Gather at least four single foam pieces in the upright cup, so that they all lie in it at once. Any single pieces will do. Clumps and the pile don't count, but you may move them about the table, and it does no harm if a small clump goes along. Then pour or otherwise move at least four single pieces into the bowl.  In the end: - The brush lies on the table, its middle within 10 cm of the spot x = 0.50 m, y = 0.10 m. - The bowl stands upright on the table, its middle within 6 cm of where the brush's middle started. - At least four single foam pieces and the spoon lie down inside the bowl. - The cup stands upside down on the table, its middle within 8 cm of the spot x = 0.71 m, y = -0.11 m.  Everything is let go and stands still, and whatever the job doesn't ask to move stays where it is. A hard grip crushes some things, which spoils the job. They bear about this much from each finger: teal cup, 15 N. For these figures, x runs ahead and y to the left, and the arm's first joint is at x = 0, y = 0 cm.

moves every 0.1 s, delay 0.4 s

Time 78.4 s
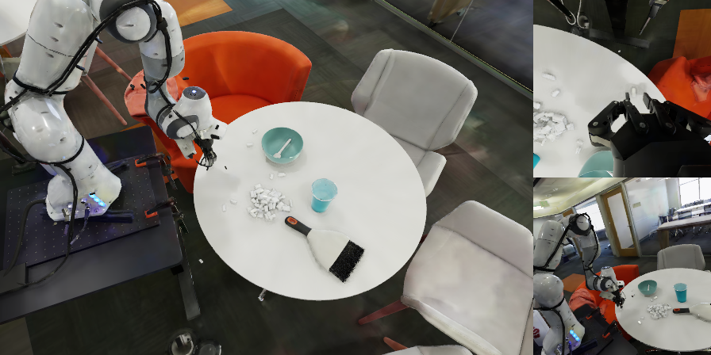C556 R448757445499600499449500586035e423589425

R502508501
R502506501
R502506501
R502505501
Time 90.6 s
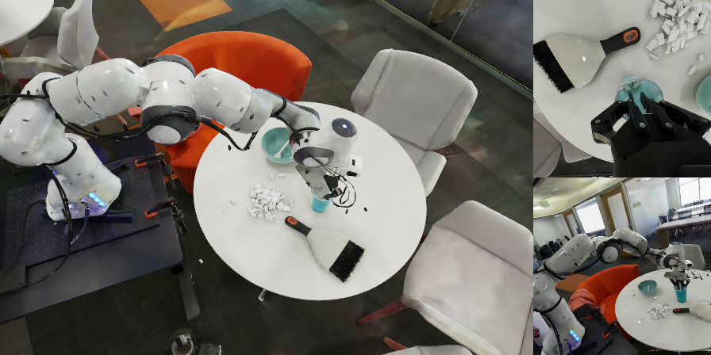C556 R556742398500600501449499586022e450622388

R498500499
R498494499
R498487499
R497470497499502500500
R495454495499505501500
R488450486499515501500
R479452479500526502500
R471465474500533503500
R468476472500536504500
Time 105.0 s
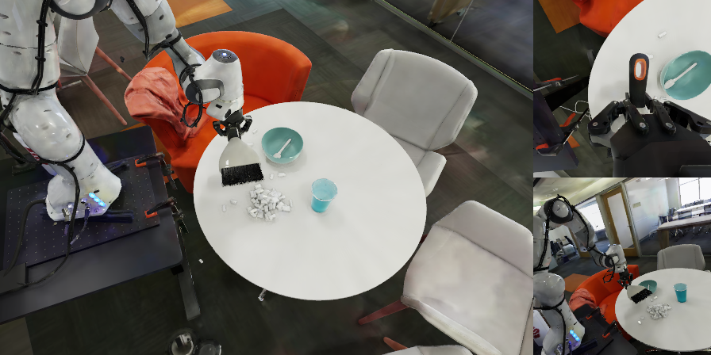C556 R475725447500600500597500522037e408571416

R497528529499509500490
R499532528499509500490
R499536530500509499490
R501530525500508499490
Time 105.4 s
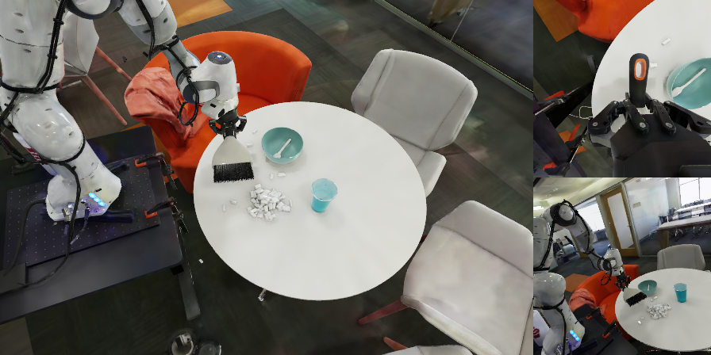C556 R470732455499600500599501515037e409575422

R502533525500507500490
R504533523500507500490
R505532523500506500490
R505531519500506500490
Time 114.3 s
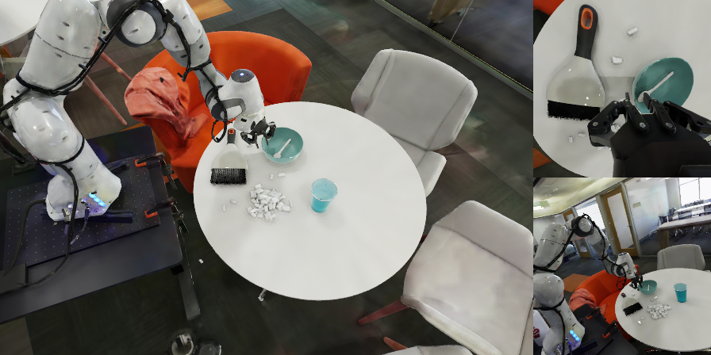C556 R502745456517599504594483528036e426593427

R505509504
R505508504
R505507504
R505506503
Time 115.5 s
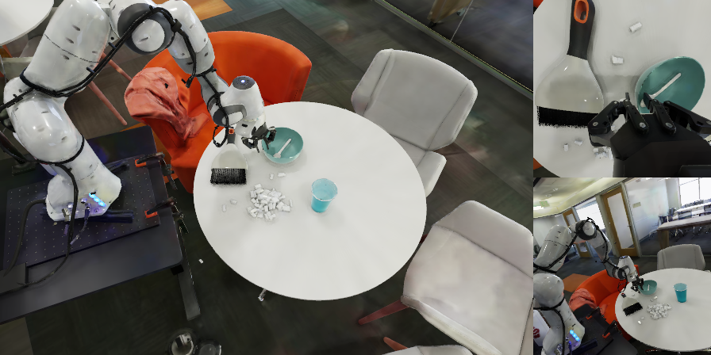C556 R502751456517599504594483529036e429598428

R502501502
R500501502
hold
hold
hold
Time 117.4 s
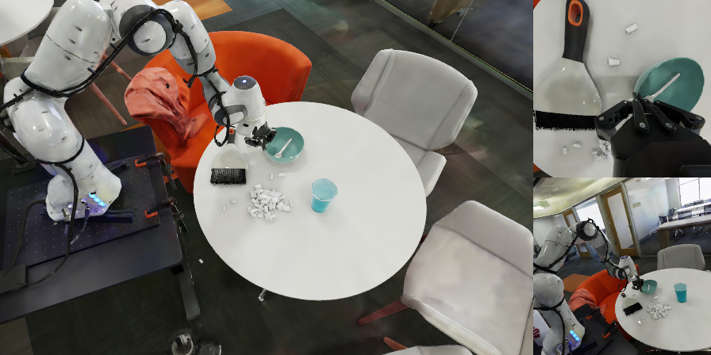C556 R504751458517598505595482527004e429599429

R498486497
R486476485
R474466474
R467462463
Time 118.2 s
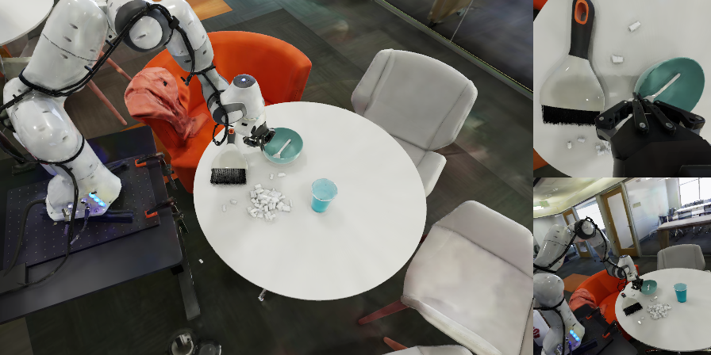C556 R501749454515599503595484526004e427596428

R483473464503497497497
R484473460503497497497
R487477468503497497497
R491476466502497497497
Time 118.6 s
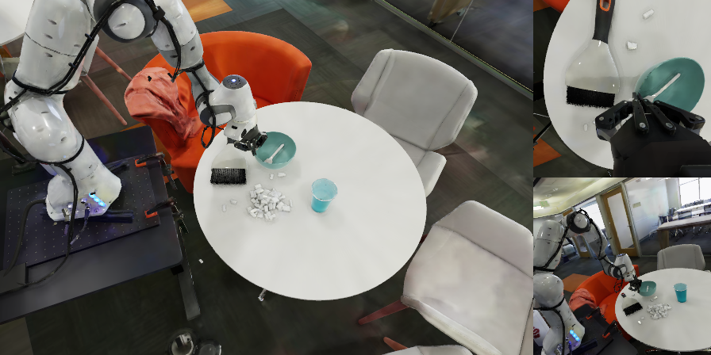C556 R493742443514599502596486525004e423586422

R493477465502496496497
R493477460502496496497
R495480468502496496497
R497480466502496496497
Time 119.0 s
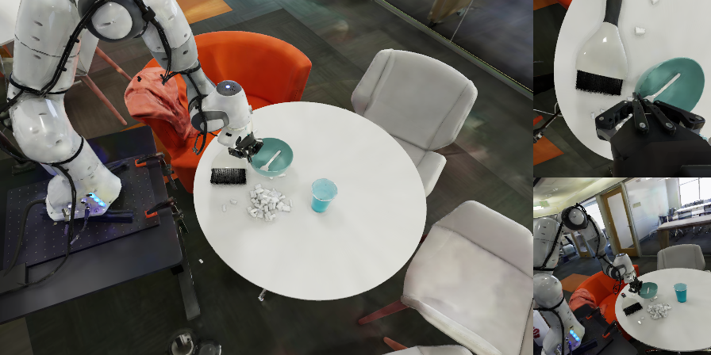C556 R490738432513599502596487524004e422581414

R500481464502496496497
R502481459502495496497
R502483467501495495497
R504483465501496495497
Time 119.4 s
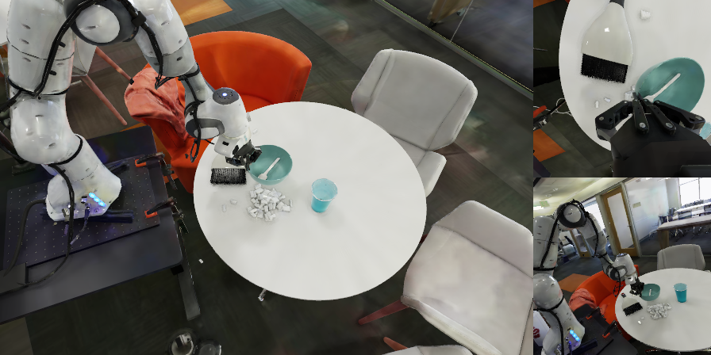C556 R488735420513599503596487524004e422578407

R506484465501496495497
R508485461501495495497
R507486468500495496497
R509487466500495496497
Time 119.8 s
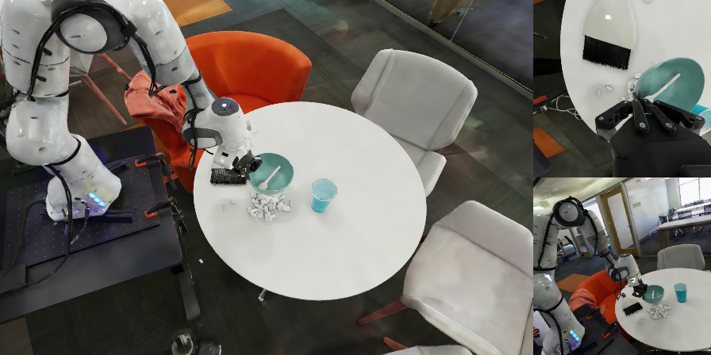C556 R489733409513599504596487524004e422576399

R512488466500495496497
R515489462500495496497
R514490469500496497497
R517492468500496497497
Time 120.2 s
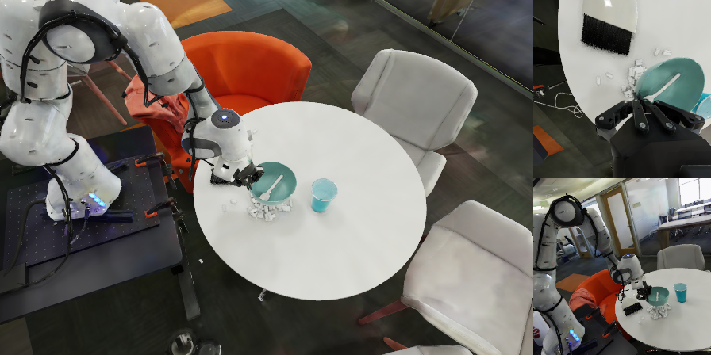C556 R491732397513599504596486524004e422575391

R520495467500496498497
R524497463500495498497
R521499471500496498497
R524503470500496498497
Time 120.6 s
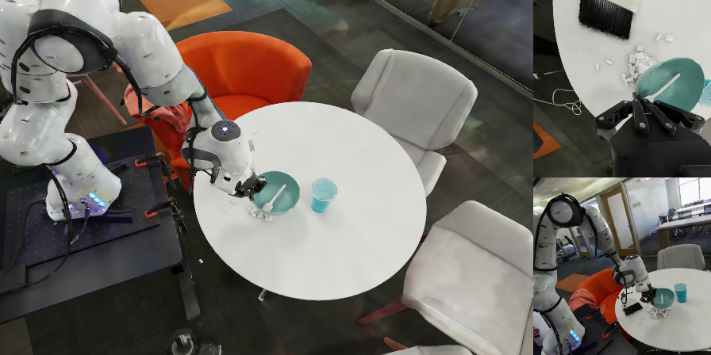C556 R493731386515599504596485524004e422575385

R527505470500496498497
R531507466500495498497
R527506472500495498497
R530508472500496498497
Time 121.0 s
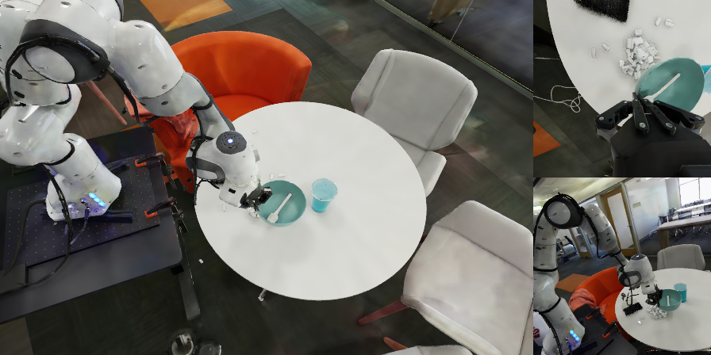C556 R497731376515599504596485524004e423576380

R534510473500496498497
R539512471500496498497
R533510476500496498497
R535513477500496498497
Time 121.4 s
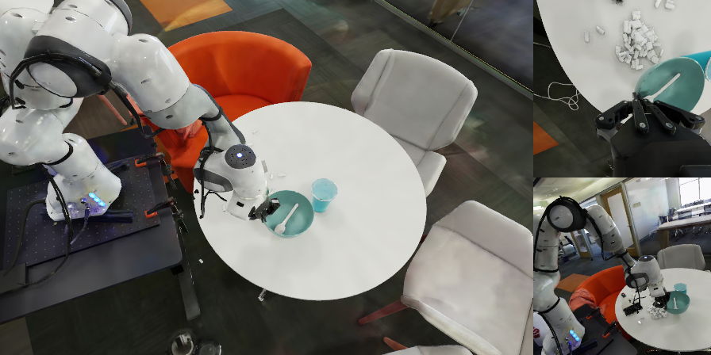C556 R503732367515599504596485525004e426580375

R538515478500496498497
R543517478500496498497
R546519480500496498497
R545520482499496498497
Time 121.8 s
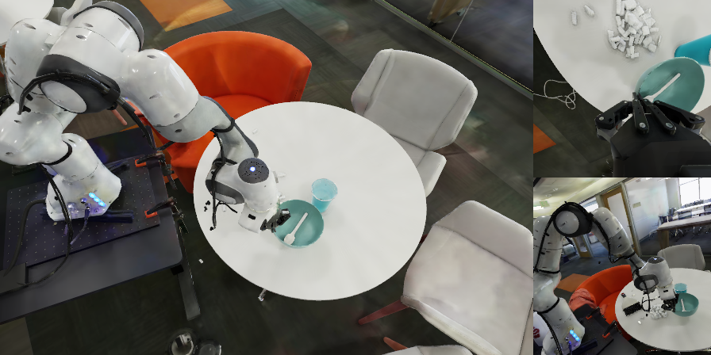C556 R511735359515599504596484524004e430585371

R541519485499496498497
R530514488499496498497
R524514489499496498497
R519513490498496498497
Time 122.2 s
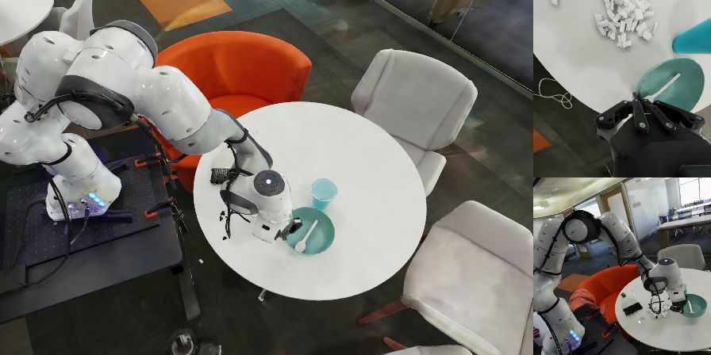C556 R521740355515599505596484525004e435592368

R516512490498497498497
R514510491498497499497
R511509492498497499497
R509508492498497499497
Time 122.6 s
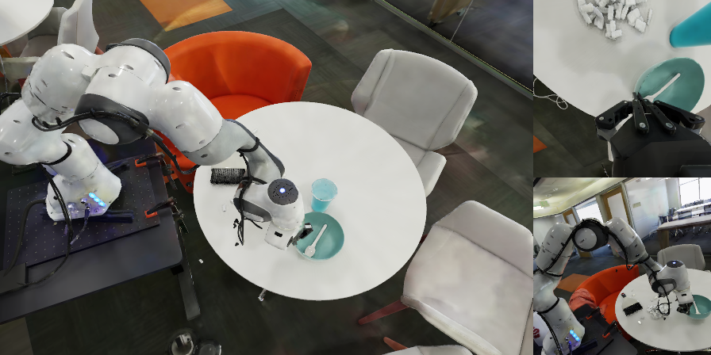C556 R528745353515599506595484525004e439600367

R507507492498497498497
R506506493498497498497
R505505493498497498497
R506504492498497498497
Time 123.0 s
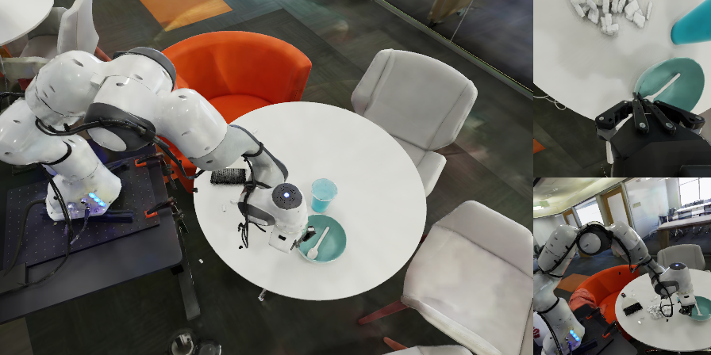C556 R531748353515599506595484525004e441603367

R506504492498497498497
R506502492498497498497
R506501492498497498497
R505501493498497498497
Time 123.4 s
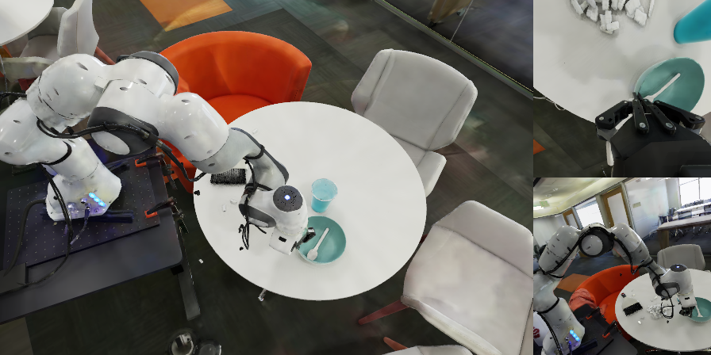C556 R531750353515599507596484525004e442605366

R505501493498496498497
R504501493498496498497
R504501493498497498497
R504501493498497498497
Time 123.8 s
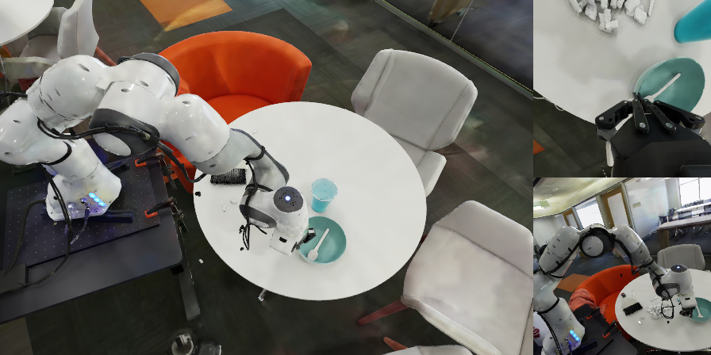C556 R531751353515599507596484525004e442606366

R504501493498497498497
R504501493498497498497
R504501493498497498497
R504501493498497498497
R504501493498497498497
R503501494
R503500496
R503500498
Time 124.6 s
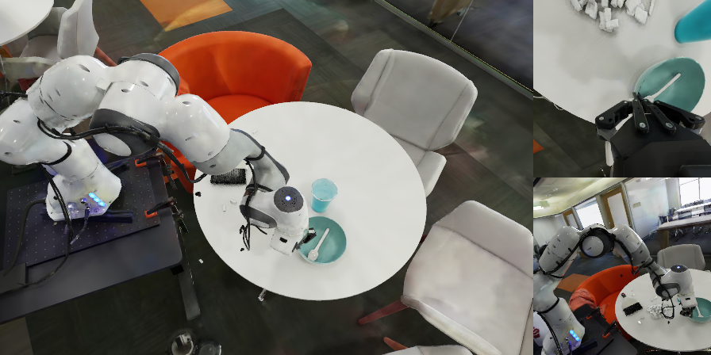C556 R531751352515599506595484526004e442606366

R503500499
R502500499
R502500499
R502500499
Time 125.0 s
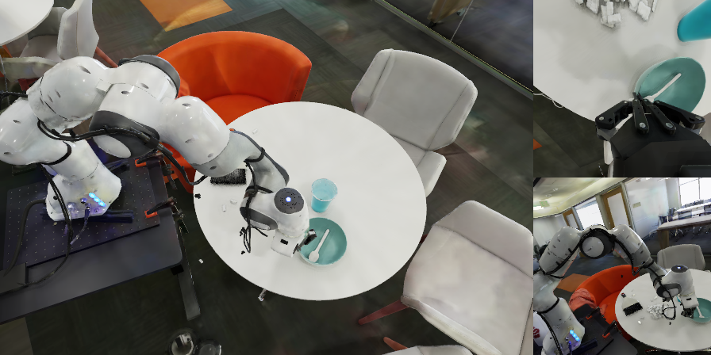C556 R532751351515599505595484528004e442607366

R502500499
R502500499
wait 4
R500499502
R500499502
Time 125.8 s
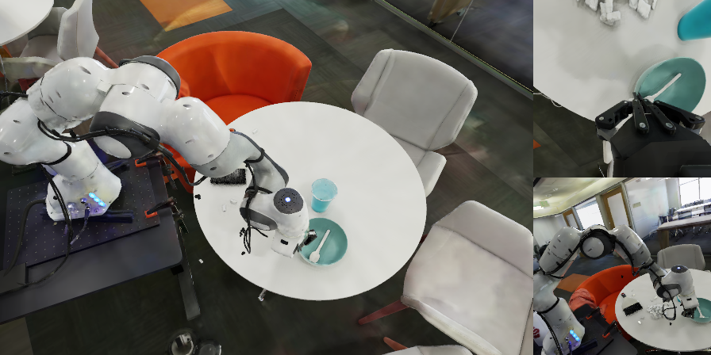C556 R532752350516599505594483528004e442607365

R500499502500500500540
R500499502500500500540
R499499502500501500540
R499499502501501500540
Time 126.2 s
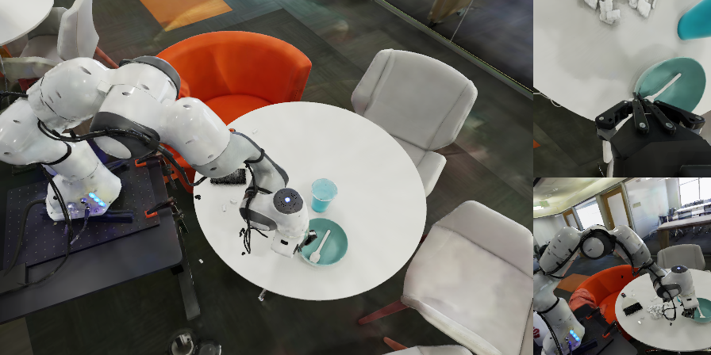C556 R532752350516599505594483529004e442607365

R499499502501501500540
R499499502501501500540
R499499503501501500540
R499499503501500500536
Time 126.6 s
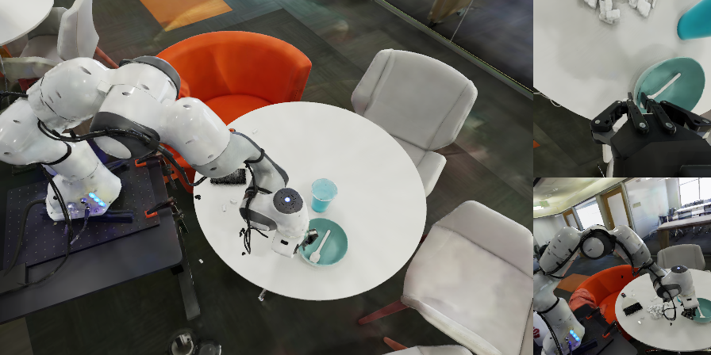C556 R532751350517599505594483529029e442607365

R499499503501500500526
R499499502500500500517
R498499502500500501508
R498499502
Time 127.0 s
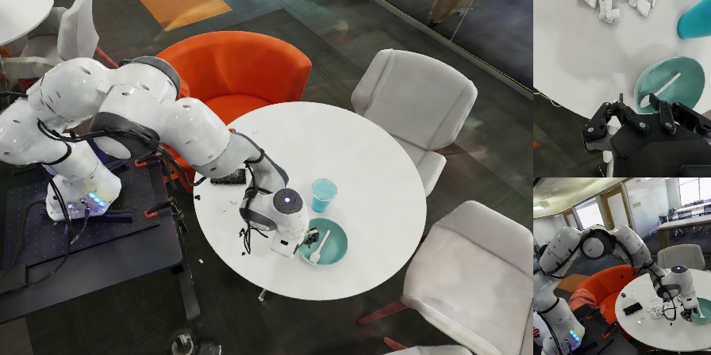C556 R532751350517598505594483529066e442607365

R498500502
R498500502
R498500502
R498500502
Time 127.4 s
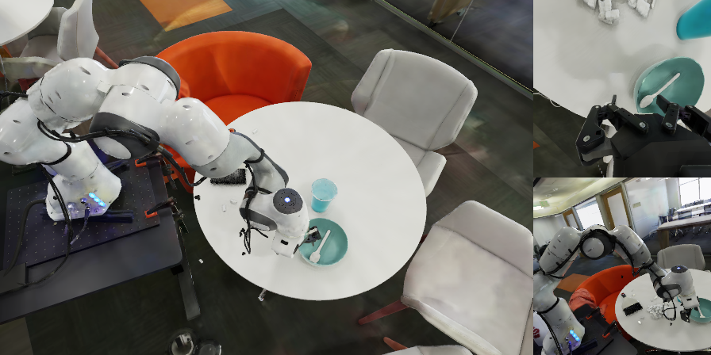C556 R533751350517598505594482529087e442607365

R498500502
R498500502
R498500502
R498500502
R498492501
R498485500
R497470503500496501500
R496455508500491501500
R492450517500479503500
R487451526500470504500
R484460530501464506500
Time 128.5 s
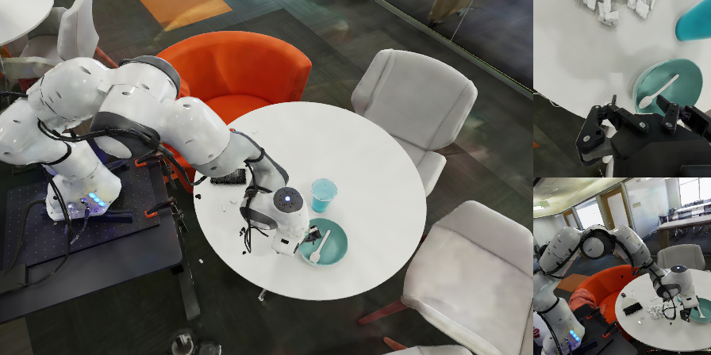C556 R533751351517598505594482529087e442606366

R482469529501461506500
R483477527501460507500
R484481526501460508500
R487484525500460508500
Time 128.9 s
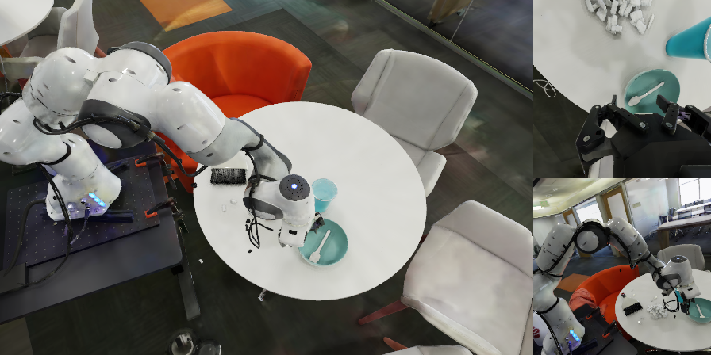C556 R534740356514599507586484548087e439600366

R491484525500460509500
R494485524499460509500
R496486524499461510500
R498488524498461510500
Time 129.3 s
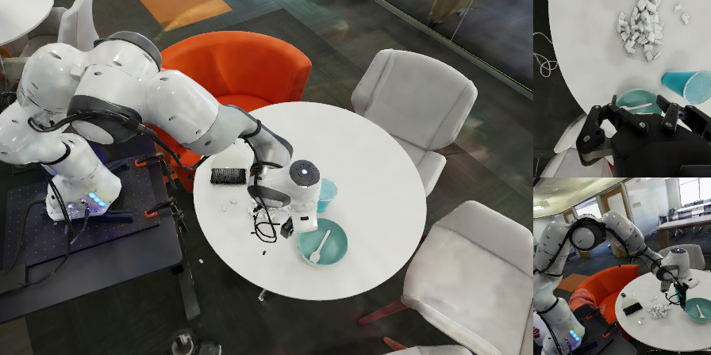C556 R530734365503599511561490578087e436596366

R499492525497461511500
R501495525496461511500
R502498525495461511500
R503499525494461511500
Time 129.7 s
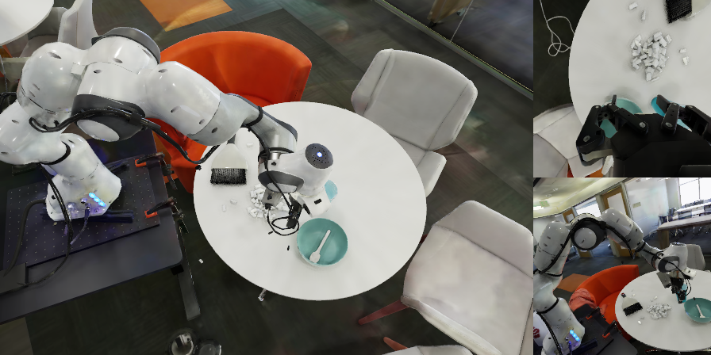C556 R526730373488599508525495597087e437596368

R504499524494462511500
R504499524493462511500
R504499523492462511500
R504500523491462511500
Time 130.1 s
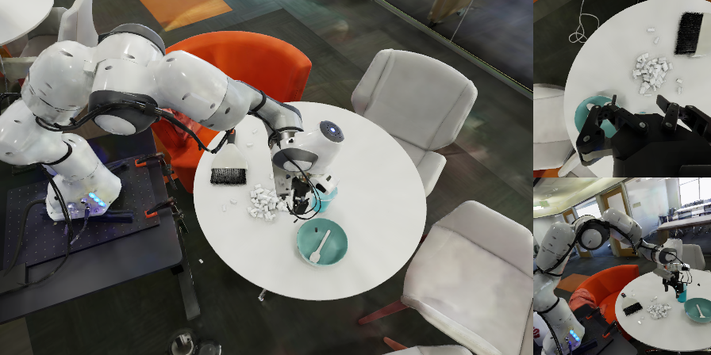C556 R524728381476597495485501599087e440598374

R505500523490463511500
R505501522488463510500
R506501521488463509500
R505501520487463508500
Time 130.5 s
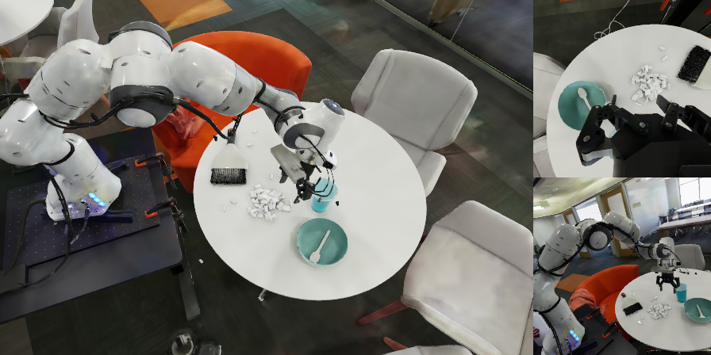C556 R523727389471593476448505585087e443602383

R505501519486463508500
R505501518485463507500
R504501518484463506500
R502502518484462505500
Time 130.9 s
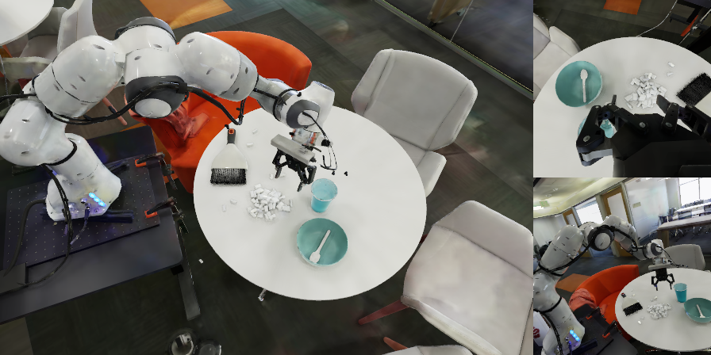C556 R523728397476586455419507558087e444605393

R501502517484462504500
R502504517485462502500
R503504518486462501500
R503505517486462500500
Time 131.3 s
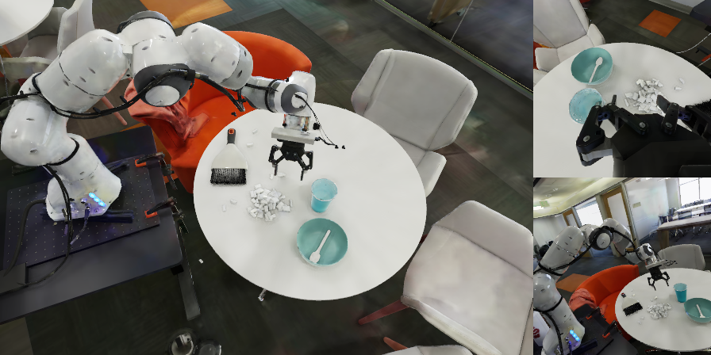C556 R524728404492576435403508522087e443606403

R503504517486462499500
R504506518485463497500
R505507519484464496500
R511516517483470493500
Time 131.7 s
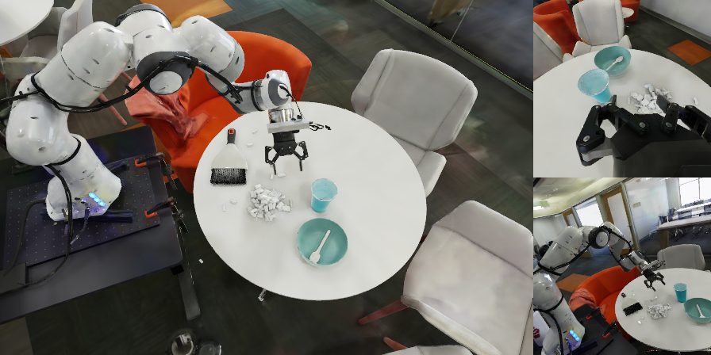C556 R526731410518563425402507482087e441607411

R517525514484475491500
R523535505487484491500
R529540497490492492500
R532536491493497493500
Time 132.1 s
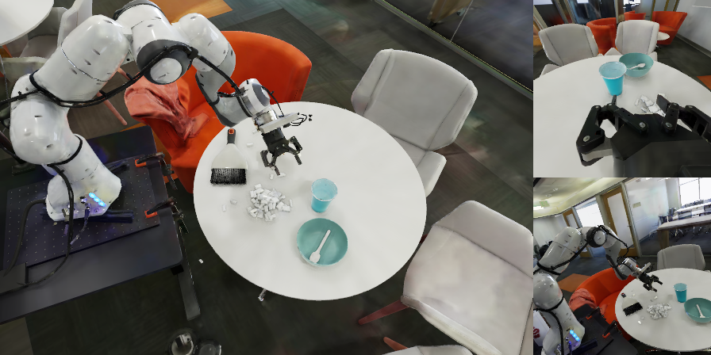C556 R529733416549548427416503445087e439608419

R532531488496499494500
R526522490498500496500
R519515494500500497500
R513509498
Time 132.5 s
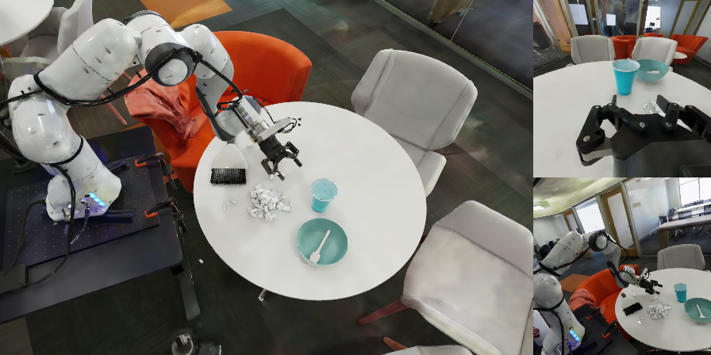C556 R533742417564534431427499431087e439617425

R509506501
R506504501
R504504501
R503504500
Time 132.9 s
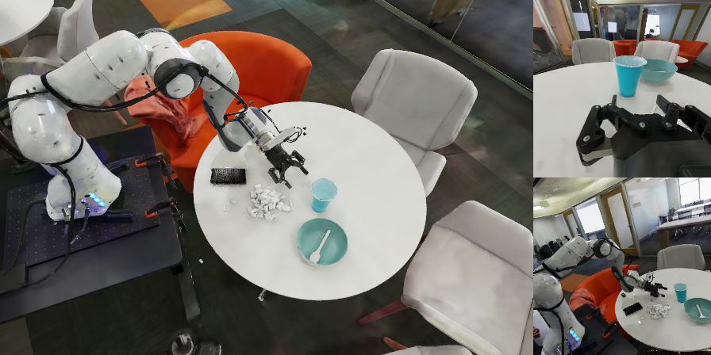C556 R539748413566530431428499431087e441627426

R503505500
R503505500
R503505500
R503505500
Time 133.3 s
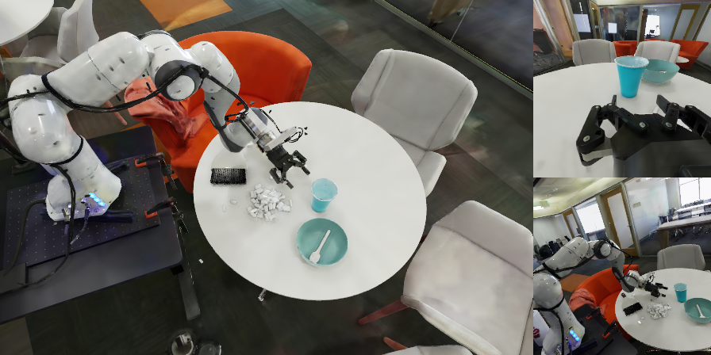C556 R541748413566529431428499431087e441628426

R507507496
R511509492
R519513484
R525516478
R529518475
R530518475
R523514484
R521512487
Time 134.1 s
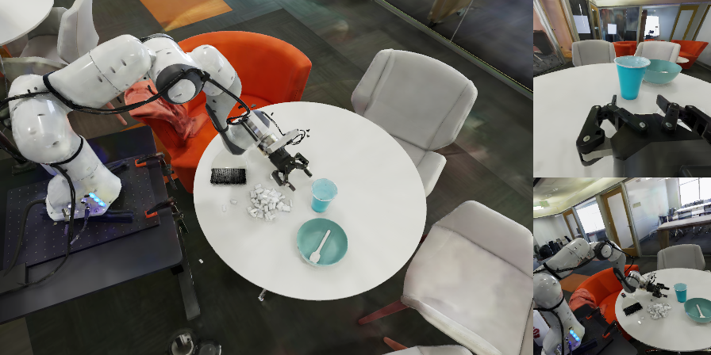C556 R543749410566528430427500431087e442631424

R519510490
R518509491
R516508491
R514508492
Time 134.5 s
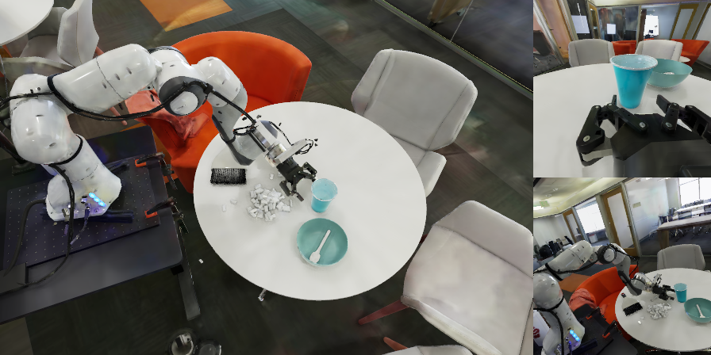C556 R550752402566528430427501432087e444636420

R513507494
R511506496
R511506496
R510506496
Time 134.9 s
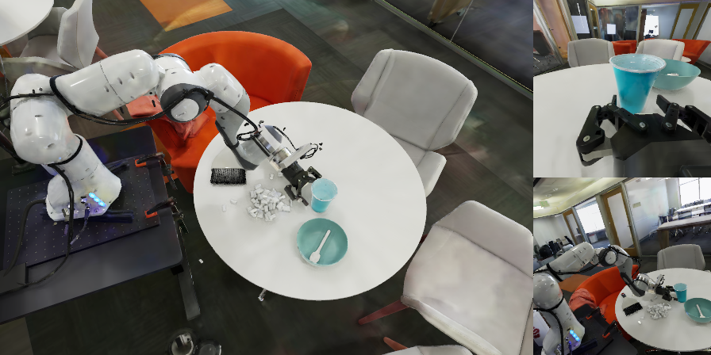C556 R555754398566528430427501432087e445640418

R510506496
R508505498
R506505500
R504504502
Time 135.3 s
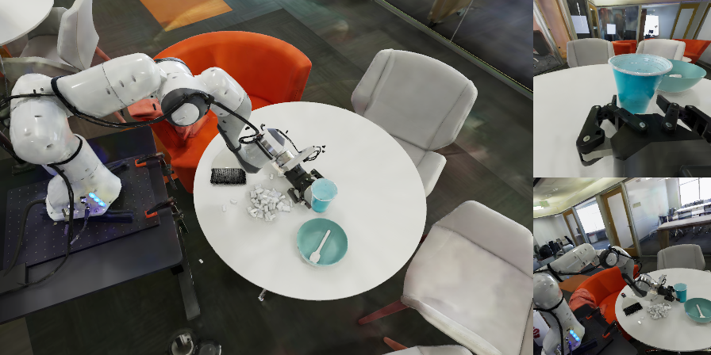C556 R557754396566528430427501432087e446642416

R503504502
R503504502
R503504502
R503504502
